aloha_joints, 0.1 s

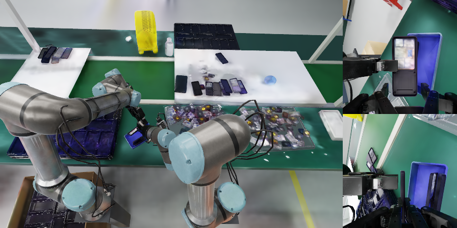R joints 120 -73 142 -206 -79 -100, 365 117 118, 53 52 -67, -47 -48 -74, 8. L joints 68 -72 110 -108 -128 30, 418 106 113, -47 -48 -74, 52 53 -67, 67. Camera -161 -42 1039, 57 -2 -82, 1 -100 3
[1.190, -1.261, 1.923, -1.893, -2.237, 0.522, 0.76, 2.087, -1.280, 2.476, -3.589, -1.373, -1.751, 0.10]

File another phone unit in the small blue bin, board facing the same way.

[1.202, -1.204, 1.834, -1.877, -2.157, 0.425, 0.76, 2.087, -1.280, 2.476, -3.589, -1.373, -1.751, 0.00]
